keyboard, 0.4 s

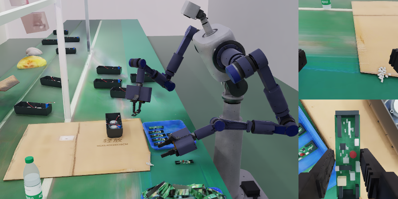R -76 742 1835, -12 94 -32, -93 0 37, 25. L 59 741 1355, -92 38 -11, -13 -2 99, 82. Camera 870, 0 34 94, 100 0 0

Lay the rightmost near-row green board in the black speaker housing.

R> a94 f7 w7 q23 x10
